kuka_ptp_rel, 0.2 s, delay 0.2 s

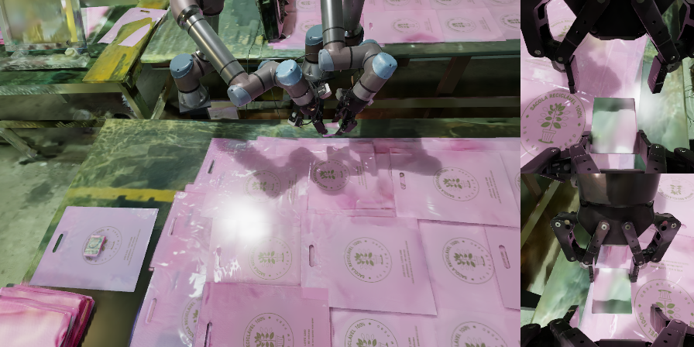R joints 117 -65 93 -133 -69 -233, 505 187 149, 5 42 -91, 99 -11 0, 87. L joints 79 -78 113 -127 -115 -95, 511 247 121, -4 -42 -91, -99 12 -1, 61. Camera 1285 -136 1051, -57 3 -82, 21 97 -10

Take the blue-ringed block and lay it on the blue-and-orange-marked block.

R: PTP_REL {A1 0.04, A2 0.05, A3 0.17, A4 -0.40, A5 -0.01, A6 0.06}
R: GRIP(47.2)
L: GRIP(21.0)
